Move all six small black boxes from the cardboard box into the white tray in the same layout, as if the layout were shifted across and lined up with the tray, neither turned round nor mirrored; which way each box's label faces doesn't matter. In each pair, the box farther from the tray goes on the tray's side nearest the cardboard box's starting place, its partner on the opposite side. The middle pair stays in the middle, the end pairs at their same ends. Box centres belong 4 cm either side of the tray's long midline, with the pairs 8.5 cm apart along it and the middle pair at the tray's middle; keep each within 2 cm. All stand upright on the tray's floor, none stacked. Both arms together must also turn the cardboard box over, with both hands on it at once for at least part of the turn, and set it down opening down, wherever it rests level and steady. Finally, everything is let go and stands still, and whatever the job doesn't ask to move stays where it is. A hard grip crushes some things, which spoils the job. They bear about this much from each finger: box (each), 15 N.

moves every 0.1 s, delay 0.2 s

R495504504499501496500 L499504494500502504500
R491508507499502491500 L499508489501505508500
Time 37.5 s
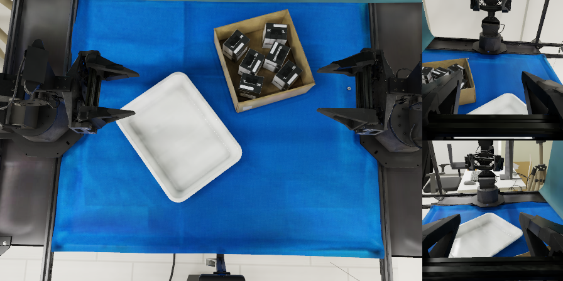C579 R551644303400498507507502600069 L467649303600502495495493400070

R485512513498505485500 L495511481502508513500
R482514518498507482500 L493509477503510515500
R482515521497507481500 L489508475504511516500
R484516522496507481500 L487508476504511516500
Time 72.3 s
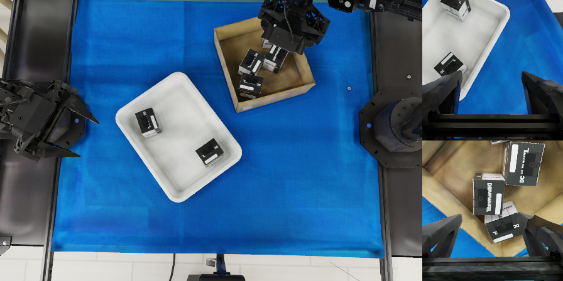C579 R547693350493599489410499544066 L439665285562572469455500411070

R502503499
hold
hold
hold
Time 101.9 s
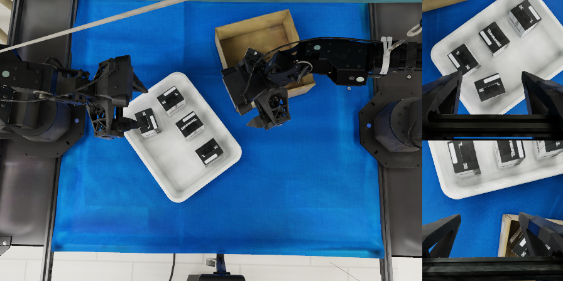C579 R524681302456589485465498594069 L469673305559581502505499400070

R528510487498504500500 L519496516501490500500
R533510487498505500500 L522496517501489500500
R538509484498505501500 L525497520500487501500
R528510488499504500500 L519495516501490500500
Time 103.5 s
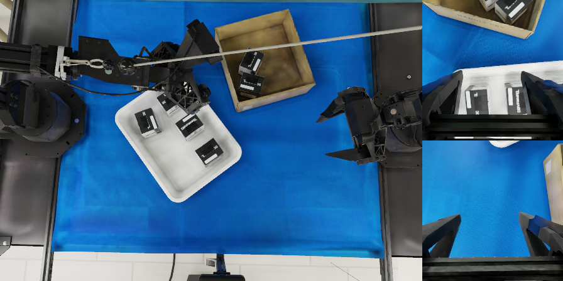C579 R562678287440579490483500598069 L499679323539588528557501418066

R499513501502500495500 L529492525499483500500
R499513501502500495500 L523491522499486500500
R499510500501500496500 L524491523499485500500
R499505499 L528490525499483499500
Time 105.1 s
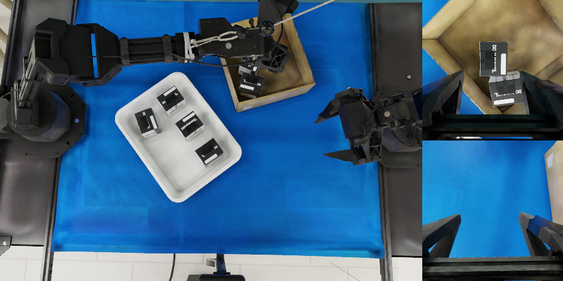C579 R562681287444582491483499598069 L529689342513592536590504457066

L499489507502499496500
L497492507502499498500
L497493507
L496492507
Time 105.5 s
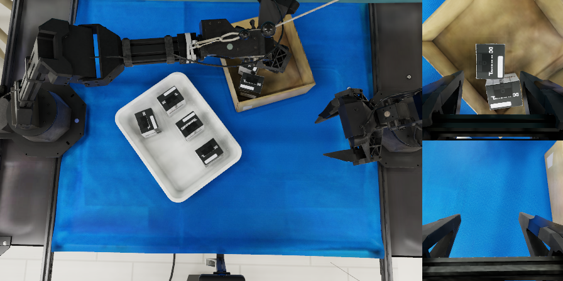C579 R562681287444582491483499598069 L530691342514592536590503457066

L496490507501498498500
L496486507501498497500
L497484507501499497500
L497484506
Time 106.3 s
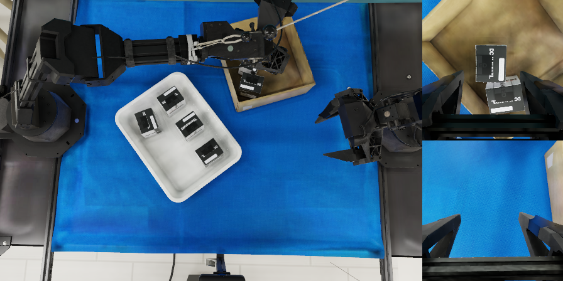C579 R562681287444582491483499598069 L529694343514592536591503458066

L500488501
L500493500
L500498500
hold
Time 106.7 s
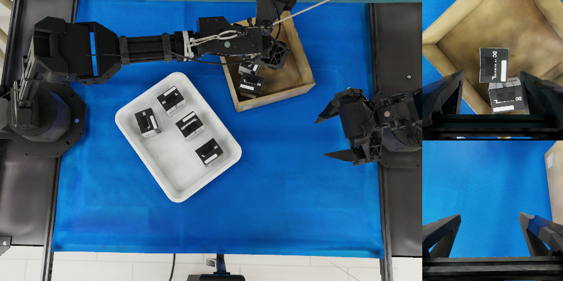C579 R562681287444582491483499598069 L529690344516591537591501458066

hold
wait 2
L501514499500501500500
L501528499499503500500
L501525499
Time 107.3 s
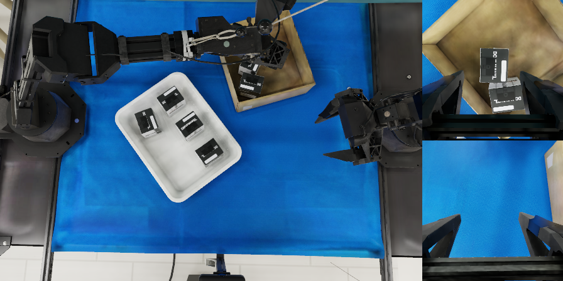C579 R562681287444582491483499598069 L529691344517591537591501458066

L500526499
L500529500
L499526501
L499528501500501503500
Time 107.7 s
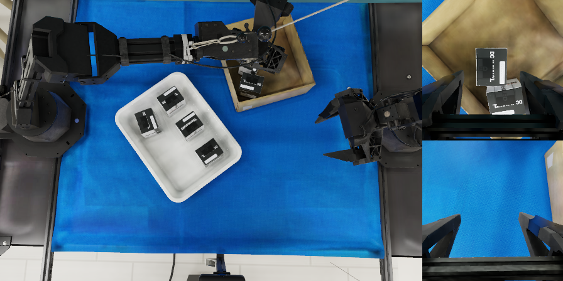C579 R562681287444582491483499598069 L530696344519591536590499456066

L498528501500500503500
L498526500500500503500
L498524500
L498523500
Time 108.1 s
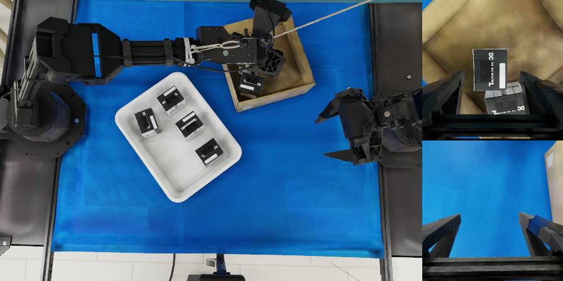C579 R562681287444582491483499598069 L530701344519591537590499456066

L498524499499500503500
L498521499499500503500
L498520500
L498520500
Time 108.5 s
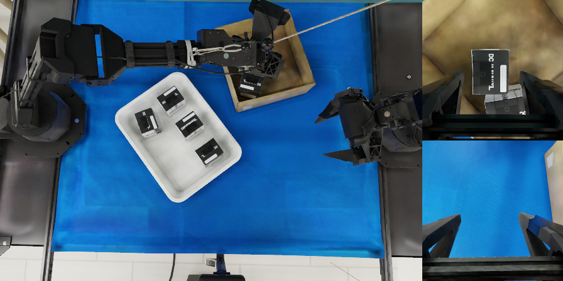C579 R562681287444582491483499598069 L530704344519591537590499456066

L497522500
L497522500
L497519500
L497516500
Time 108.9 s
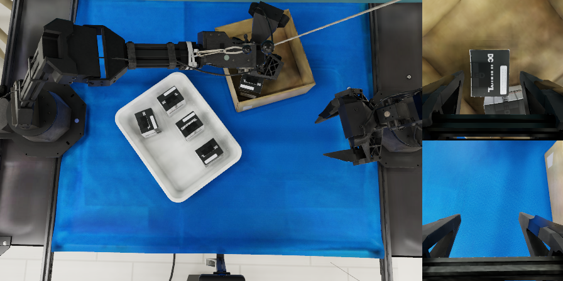C579 R562681287444582491483499598069 L530706344519591537590499456066

L497514500500500503495
L498514500500500503495
L498514500500500503492
L498510499499500502492
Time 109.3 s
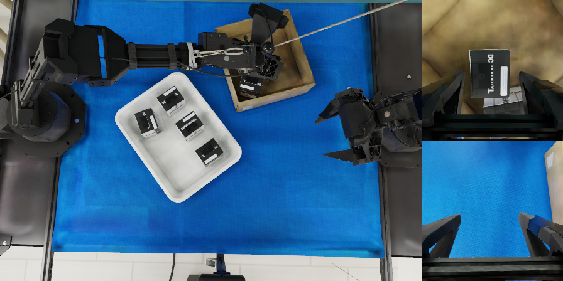C579 R562681287444582491483499598069 L530708344518591537590500456062

L499505499500500501492
L499502499500500500492
L500502500500500500492
L500501500500500500492
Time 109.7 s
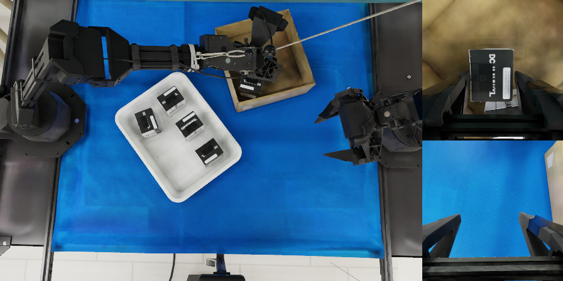C579 R562681287444582491483499598069 L529710344517591537590501456050

L500500500500500500492
L500500500500500500495
L500500500500500500495
L500500500500500500506
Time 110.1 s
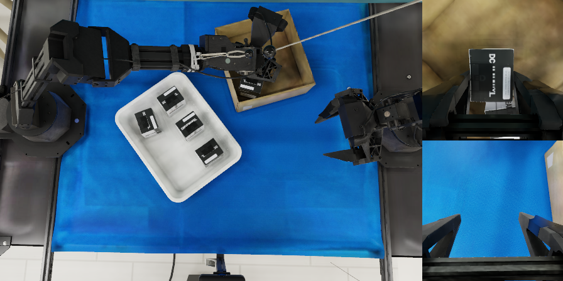C579 R562681287444582491483499598069 L529710344517591537590501456047

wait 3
L504495501
L507490502
L507477502
L506463501
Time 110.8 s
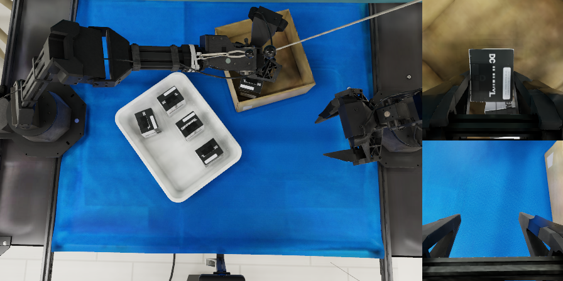C579 R562681287444582491483499598069 L529710344516592537590502456047

L505453501
L505444501
L502437499500501496500
L499435497500501496500
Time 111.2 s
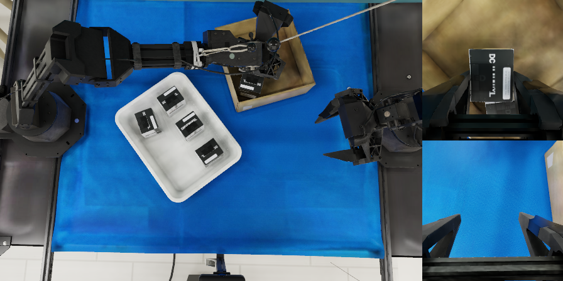C579 R562681287444582491483499598069 L530700344513592536590505456047

L489446488500503495500
L480458479501505495500
L478471477500506496500
L477482472500507498500
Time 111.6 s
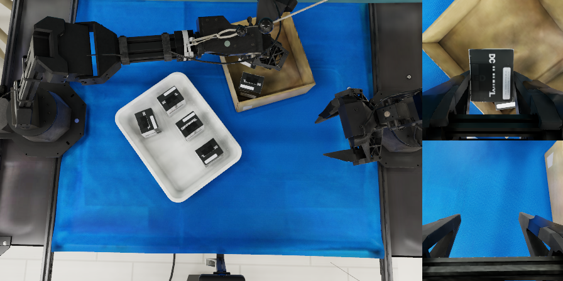C579 R562681287444582491483499598069 L526687343515592536589503455047

L474489470500508498500
L471493467500508498500
L481492477501506497500
L481494478501506498500
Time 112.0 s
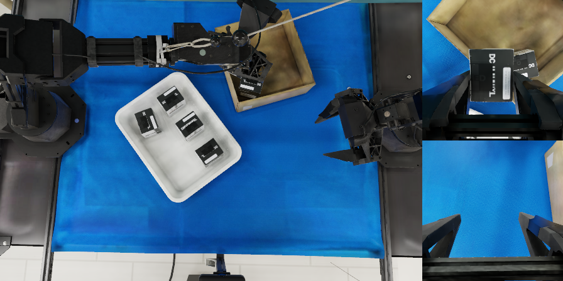C579 R562681287444582491483499598069 L516685332519592534584503447047

L477495475500507498500
L472496471500508498500
L481495478500506498500
L481497477500506498500
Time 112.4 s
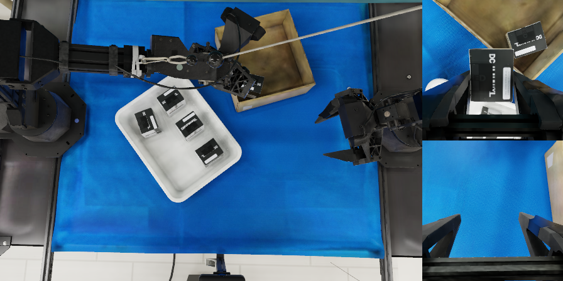C579 R562681287444582491483499598069 L507685325522592533580502440047

L477499475500506499500
L472499470500508499500
L481498477500506499500
L480499478500506499500
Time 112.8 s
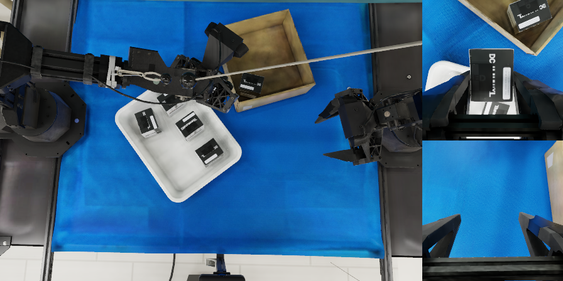C579 R562681287444582491483499598069 L499686317524592531576502435047

L476501477500506499500
L471501471500508499500
L481501476500506499500
L480501478500506500500
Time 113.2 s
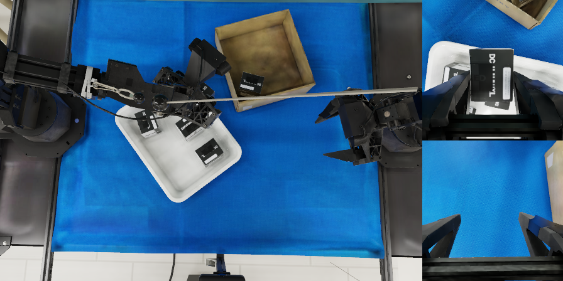C579 R562681287444582491483499598069 L491686309527592529571501430047

L476502476500507500500
L472503471500508500500
L481502477500506500500
L480506479500506500500
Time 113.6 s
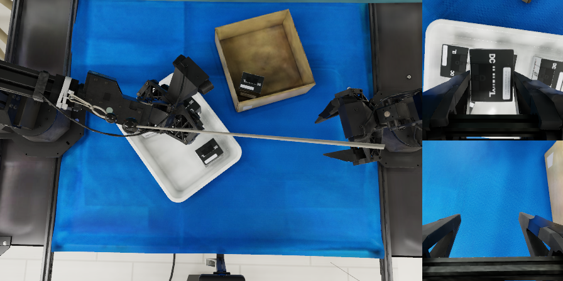C579 R562681287444582491483499598069 L484687303529592527567501425047

L477509477500506500500
L473511472500508500500
L477521476501507500500
L483529483501505500500
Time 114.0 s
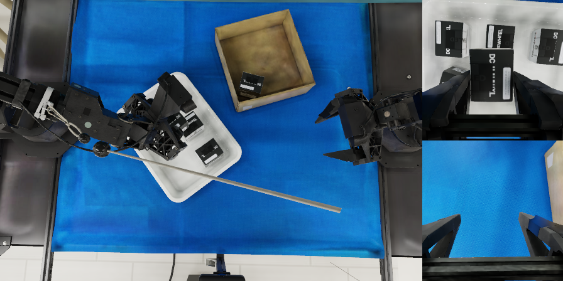C579 R562681287444582491483499598069 L475690294532592525561501421047

L489528490
L493529495
L496528497
L498526499
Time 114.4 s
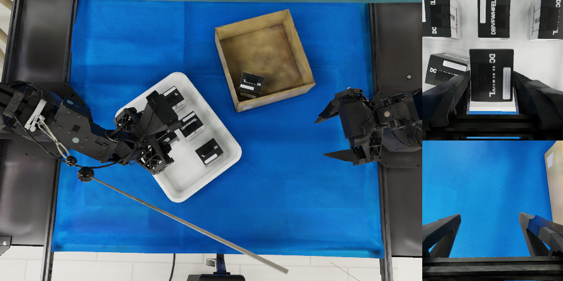C579 R562681287444582491483499598069 L472696291534591524559500419047

L498522499
L498518499
L497517499
L497515499
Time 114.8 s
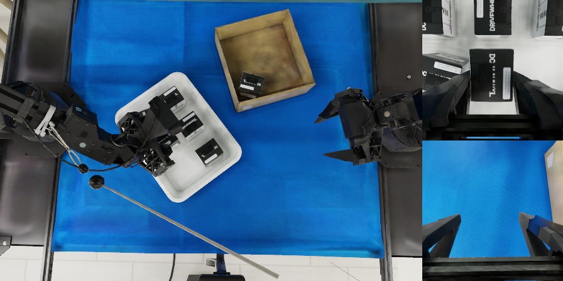C579 R562681287444582491483499598069 L472703291534591524559500419047

L497515500
L497514499
L497514499
L497512500
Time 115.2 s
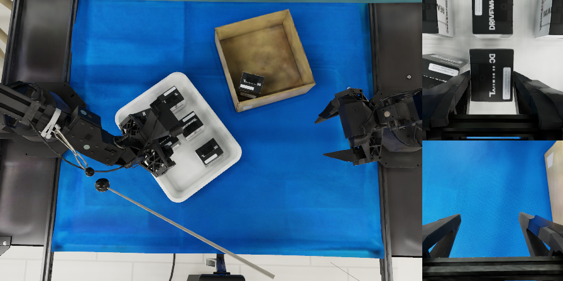C579 R562681287444582491483499598069 L472706291534591524559500419047

L496510500
L496507500
L496506500
L496506500
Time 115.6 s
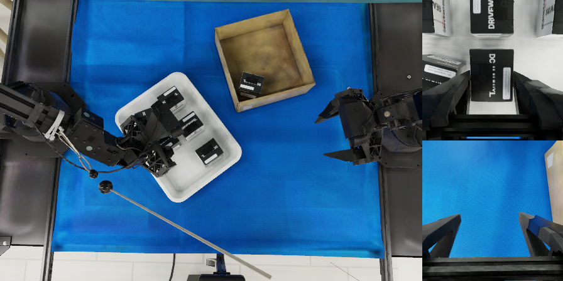C579 R562681287444582491483499598069 L472708291534591524558500419047

L496506500
L497504499
L498502499
L500501500
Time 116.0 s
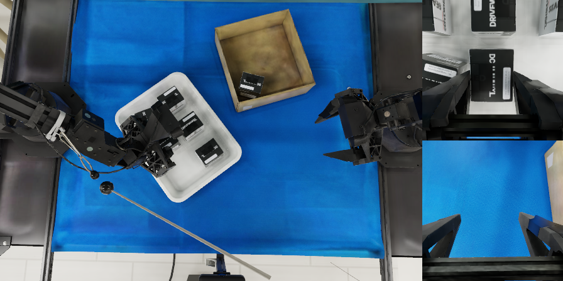C579 R562681287444582491483499598069 L471709291533591524558501419047

hold
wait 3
L500500500500500500518
L500500500500500500518
L500500500500500500512
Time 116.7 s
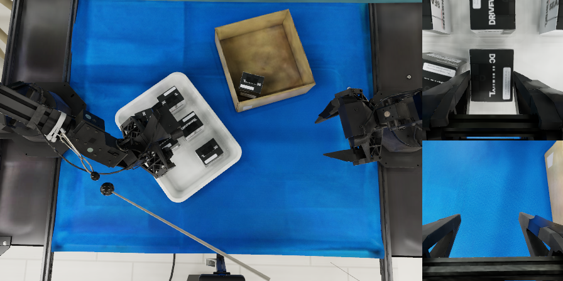C579 R562681287444582491483499598069 L471709290533591524558501418057

hold
hold
hold
hold
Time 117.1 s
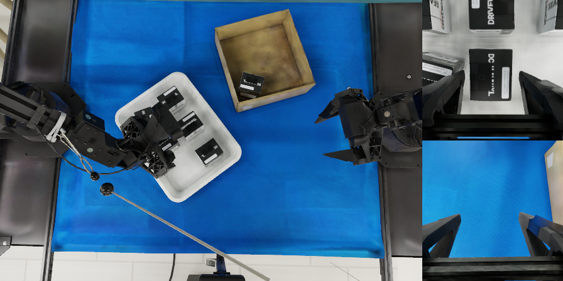C579 R562681287444582491483499598069 L471709290532591524558501418064

L503492499
L505484499
L508467500
L511452502498501498500
L522450512497508499500
L531455522497514500500
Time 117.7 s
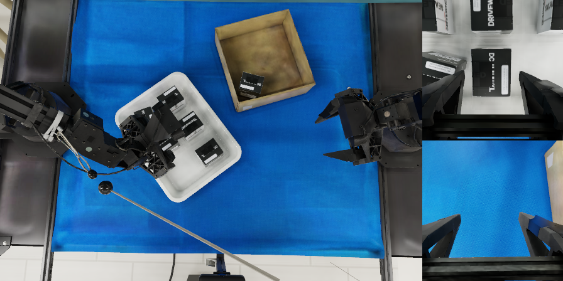C579 R562681287444582491483499598069 L472702290531592525556504417064

L537468527497515499500
L538478527497514499500
L535485522497512499500
L536490521497511500500
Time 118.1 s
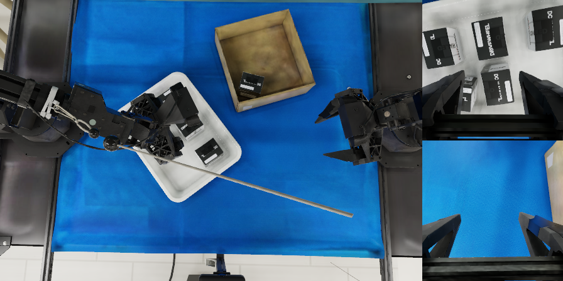C579 R562681287444582491483499598069 L482692298532593517538504407064

L538491522497513500500
L537491522498512499500
L538491524498512499500
L538491523498513499500
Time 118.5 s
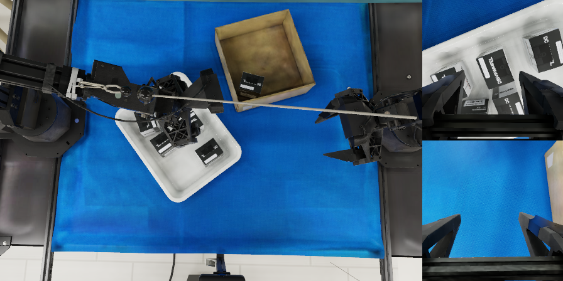C579 R562681287444582491483499598069 L493691305530595509521502402064

L537491523498512499500
L537490524498512499500
L539490524499513500500
L537489523499512499500
